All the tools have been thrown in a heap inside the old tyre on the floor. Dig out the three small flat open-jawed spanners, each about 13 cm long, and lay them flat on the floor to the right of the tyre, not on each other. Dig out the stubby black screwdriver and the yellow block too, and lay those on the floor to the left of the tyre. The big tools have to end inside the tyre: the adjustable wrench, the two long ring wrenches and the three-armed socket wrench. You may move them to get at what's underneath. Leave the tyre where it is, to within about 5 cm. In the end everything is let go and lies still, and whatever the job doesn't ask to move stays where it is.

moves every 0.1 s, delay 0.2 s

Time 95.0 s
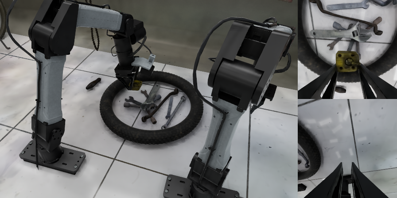C541 R579631387499600500586501448022 L483641433514599494479497402050

L474496500502487499500
L474497501502487500500
L470499500501485500500
L460498499501482500500
L473497501502487500500
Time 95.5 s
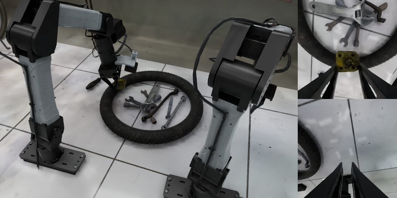C541 R579631387499600500586501448022 L468640431516599497498497400050

L473497501502487500500
L469499500501486500500
L460499499501483500500
L474498501502488500500
L474498501502488500500
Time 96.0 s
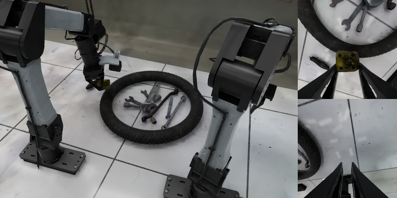C541 R579631387499600500586501448022 L453640430516599501518498402050

L469500500501486500500
L460501499501483500500
L473500500501488500500
L478510501501491500500
L477521501501491500500
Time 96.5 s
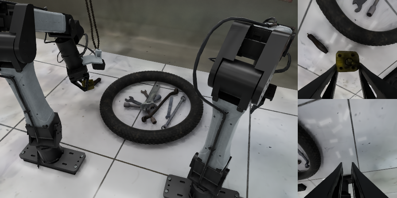C541 R579631387499600500586501448022 L439639429515599504537498407050

L473527498500489500500
L481520497499493500500
L491520499499497500500
L498522501
L499524499
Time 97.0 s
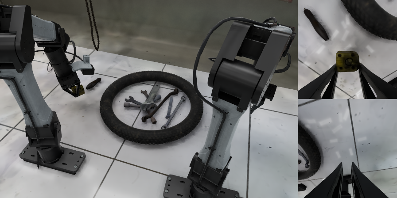C541 R579631387499600500586501448022 L431647429515599508548500412050

L500524498
L500520499
L500517499
L500516499
L500515499
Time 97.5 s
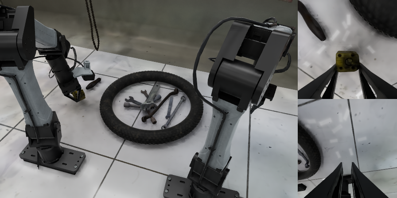C541 R579631387499600500586501448022 L431654429515599509548501412050

L499515499
L499515499
L500513499
L500510498
L500507499
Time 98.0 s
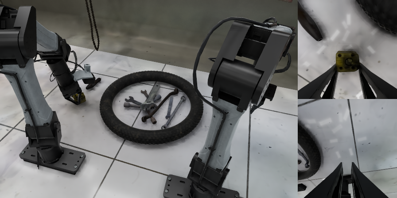C541 R579631387499600500586501448022 L431657429515599509548501412050

L500506500
L500506500
L500506500
L500505500
L500503500
L501501500
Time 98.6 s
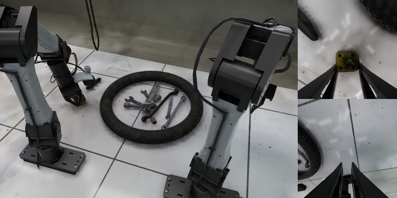C541 R579631387499600500586501448022 L430659429515599507548499412050

hold
hold
R489502507500498500500 L501500500500499500514
R477504515500496500500 L500500500500499500514
R467505520500494500500 L500489500500499501509
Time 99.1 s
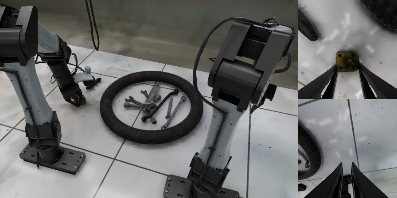C541 R579631387499600500586501448022 L430659429515599507547499412055

R463507521500495500500 L500477500499500503500
R463509521500496500500 L500466502499500504500
R475509513 L498468513504499504500
R476511512498499501500 L496461516506499505500
R473511514498498501500 L494456511503499506500
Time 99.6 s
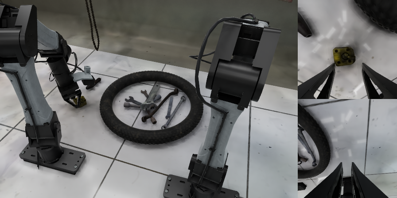C541 R565632397499600501591501458022 L430654427513599501547495412064

R467511519499496501500 L493448512503499508500
R475507516 L494456515506499507500
R475505519501498500500 L485461515505499508500
R472504523501497499500 L476462513502499508500
R467503528502495499500 L470459516502500509500
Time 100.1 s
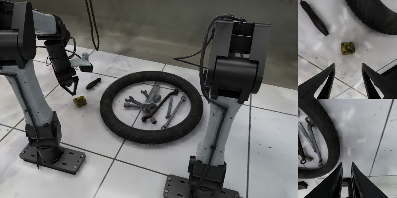C541 R554635401498600497593500463022 L428641428508600498547495412064

R476502522502498500500 L474470515502500508500
R477502522503498500505 L484484509502501506500
R473502525503497500505 L492493505501501504500
R465504528502495500500 L494494503501501503500
R475503521502497500500 L495494503
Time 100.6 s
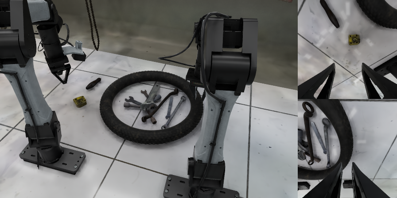C541 R543637409499600497596500471026 L422632431502600499548498412064

R476506520502498500500 L495494503
R473509523502497500500 L495494503
R469512525502496500500 L496494503
R476511519501497500500 L498496502
R484512514 L499498501
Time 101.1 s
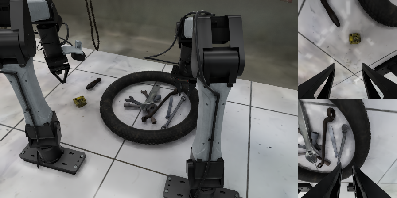C541 R531641417499600497598500478026 L421631432500600499548499412064

R489513513503500500500
R489515511
R490515507
R493515503499499500500
R494514502
